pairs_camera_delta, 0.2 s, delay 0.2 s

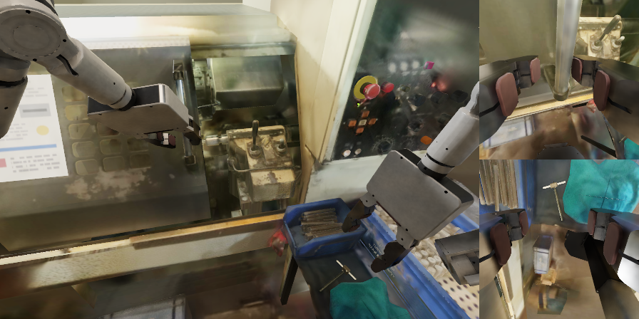R 336 236 620, -11 76 64, 29 64 -71, 101. L -169 -55 677, 12 18 98, 99 -9 -10, 58. Base. Camera 797, 0 -80 -60

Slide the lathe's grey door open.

R: position x=+0 y=+0 z=+0 | L: position x=-24 y=+4 z=-5 rotation rx=-0.5 ry=-1.6 rz=-0.3 | base forward=+0 left=+0 turn_left=+0.0
